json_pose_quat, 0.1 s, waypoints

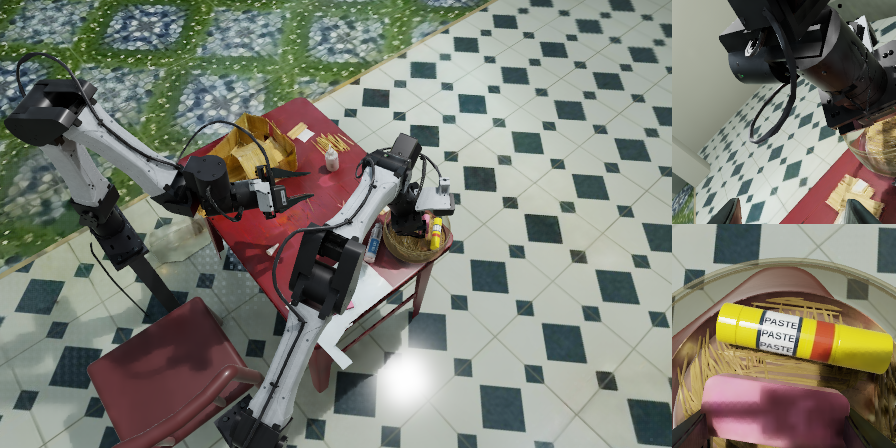R 540 -160 52, 40 -30 -87, -65 -76 -4, 53. L 345 -5 203, 91 -41 -7, -36 -68 -64, 40. Camera 46 -456 909, 34 41 -84, 77 -64 0
{"right": {"position": [0.540, -0.160, 0.052], "rotation": [0.071, 0.904, -0.341, 0.247], "gripper": 0.053}, "left": {"position": [0.345, -0.005, 0.203], "rotation": [0.093, -0.616, 0.391, -0.677], "gripper": 0.040}}

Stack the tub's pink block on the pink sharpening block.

{"right": {"position": [0.504, -0.157, 0.132], "rotation": [0.031, 0.941, -0.221, 0.253], "gripper": 0.042}, "left": {"position": [0.346, -0.005, 0.203], "rotation": [0.094, -0.615, 0.393, -0.677], "gripper": 0.041}}
